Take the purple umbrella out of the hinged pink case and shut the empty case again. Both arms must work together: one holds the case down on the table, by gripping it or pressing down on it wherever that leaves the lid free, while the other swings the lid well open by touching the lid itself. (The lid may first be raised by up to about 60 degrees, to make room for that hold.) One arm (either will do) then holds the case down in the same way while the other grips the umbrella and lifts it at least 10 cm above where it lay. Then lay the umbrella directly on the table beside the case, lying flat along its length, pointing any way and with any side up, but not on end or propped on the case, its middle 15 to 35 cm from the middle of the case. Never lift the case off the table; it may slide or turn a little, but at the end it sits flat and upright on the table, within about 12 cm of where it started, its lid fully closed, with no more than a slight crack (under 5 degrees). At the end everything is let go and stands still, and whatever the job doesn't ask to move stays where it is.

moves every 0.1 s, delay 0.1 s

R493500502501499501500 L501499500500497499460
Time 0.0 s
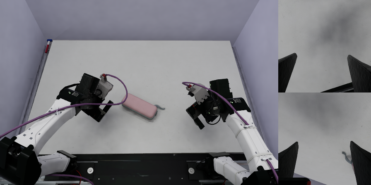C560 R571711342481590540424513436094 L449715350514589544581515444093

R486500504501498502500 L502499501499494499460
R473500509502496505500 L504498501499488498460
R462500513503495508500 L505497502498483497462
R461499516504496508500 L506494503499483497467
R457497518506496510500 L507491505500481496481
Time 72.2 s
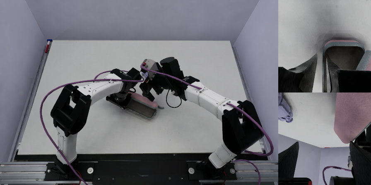C560 R510707377435562544449507414092 L480732362479597514544496590016

L487447493
R500501500 L475447485
R499503499 L468446481
R499503499 L467453482
R499508499500499500500 L463461478
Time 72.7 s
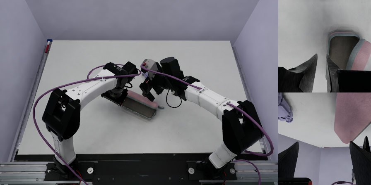C560 R510707377435562544449507414092 L476718360480597516542494591016

R498512498 L460470473498503502500
R498513498 L464476475498504502500
R497519496500497500500 L469478479499504502500
R497525494500497500500 L475479482499504501500
R495530491499496499500 L483486487499504501500
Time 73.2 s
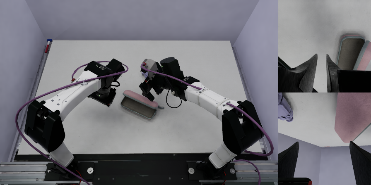C560 R510708377434561545449507415092 L465709353480597516541493591016

R493530488499496499500 L487490490499503501500
R491528486500496500500 L492493492499503501500
R491530485 L494493494499503501500
R493531485 L494493494499503501500
R495530487 L494493495
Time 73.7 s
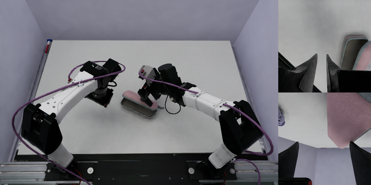C560 R507714373432560542452507413092 L462707352480597516542494591016

R497526490 L495493495
R498523493 L495493496
R499522495 L495493496
R499524495 L495493496
R499525494 L495493496
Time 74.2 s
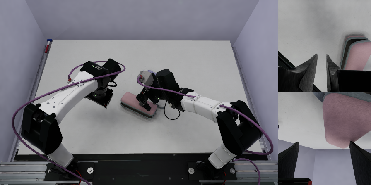C560 R505717370432560543452508413092 L462707352480597515542494591016

R500526493 L495493496
R500527493497500498500 L495493496
R501526494497500497500 L495493496
R501524495497500497500 L495493496
R502522495497500497500 L497493498
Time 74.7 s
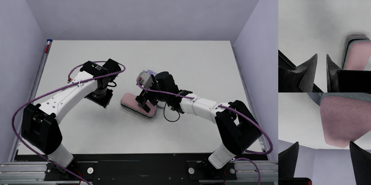C560 R505719369432559543452508413092 L462707351479597515543496590016

R502521496497500498500 L498494499
R502521496497500498500 L499497500
R502521495497500498500 L500497501
R503522496497500498500 L500497501
R503522495497500497500 L500497502
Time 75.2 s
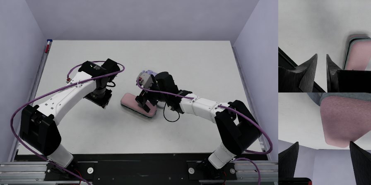C560 R505719369432559544452508413092 L461706350479597515544496590016

R503522495497500497500 L500497502
R503522495497500497500 L500497502
R502522495497500497500 L500497502
R502522495497500498500 L501497502
R502522495497500498500 L501497502
R502522495497499498500 L501497501
R503522495497499497500 L501497501
R503522495497499497500 L501497501
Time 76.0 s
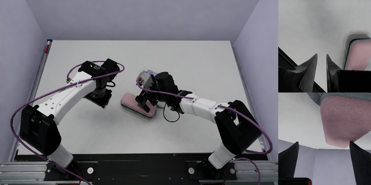C560 R505719369432559544451509413092 L461706350479597515544496590016

R503522495497499497500 L501497501
R503522495497499497500 L501497502
R503522495497499497500 L501497502
R503522495497499497500 L501498501
R503520495497499497500 L501498502
R502513496 L501498502
R503512496498500497500 L501498501
R504512495498500497500 L501498501
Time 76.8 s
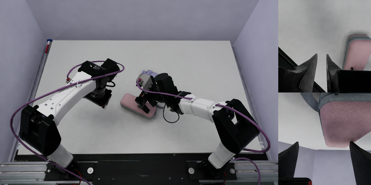C560 R504721369431559543452507413092 L461706350479597515544496590016

R504512495498500497500 L501498502
R504508496497500497500 L501498502501500499540
R503504497497500497500 L501498501501500499540
R503491497497500497500 L501498502501500499540
R502478499497500497500 L501498502501500500540
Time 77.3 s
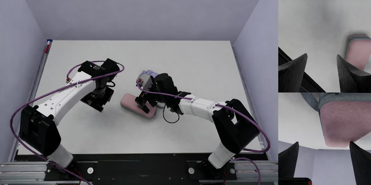C560 R504721369431558543452508413092 L461706350479597515544496590056

R505464496497500497500 L501499502501500500535
R506450494 L501499502501500500521
R507450494 L501499502
R513451486 L501499502
R519457480 L501499502
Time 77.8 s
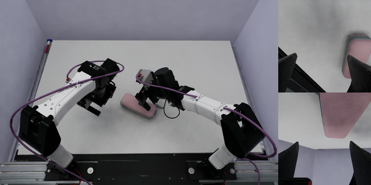C560 R505712368433561542452506413092 L461706350480597515544495590093

R521465476 L501499502
R521467476 L501499502
R520473478
R519481480
R518485483
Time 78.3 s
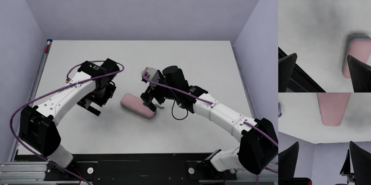C560 R510700361432560542452507413092 L461706350480597515544495590093

R516488485
R514491488
R513492490
R512492491
R512492491
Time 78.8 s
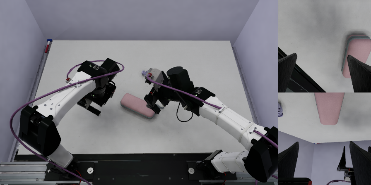C560 R513697357433561542452507413092 L461705350480597515544495590093

R512491491
R511491491
R510493493
R508495495
R506497496
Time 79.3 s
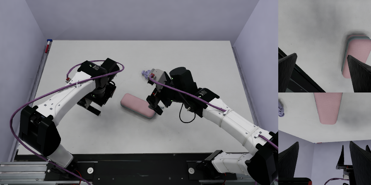C560 R515695355433561542452507413092 L461705350480597516544495590093

R506497497
R505497497
R505496497
R505496497
R505496497
R505496498
R505496498
R505496498
R504496498
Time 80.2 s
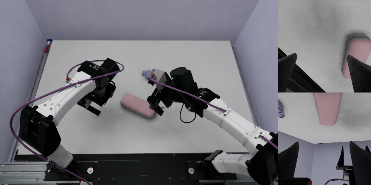C560 R516695354433562542452507413092 L461705350479597516544495590093

R503495498
R503496498
R503496498
R503496498
R503496498
R503496498
R503496498
R503496499
R502498499
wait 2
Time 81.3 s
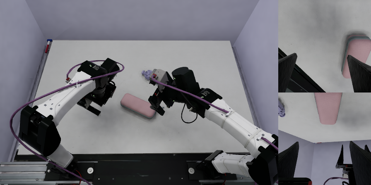C560 R517694354433561542452507413092 L461705350479597516544495590093

hold
hold
hold
hold
hold
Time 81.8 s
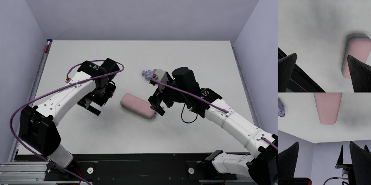C560 R517694354433561542452507412092 L461705350479597516544495590093

hold
hold
hold
hold
hold
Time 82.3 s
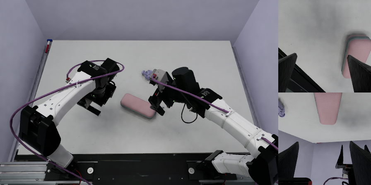C560 R517694354433561542452507412092 L461705350479597516544495590093

hold
hold
hold
hold
hold
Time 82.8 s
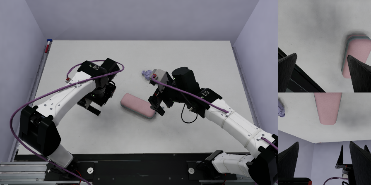C560 R517694354433561542452507412092 L461705350479597516544495590093

done
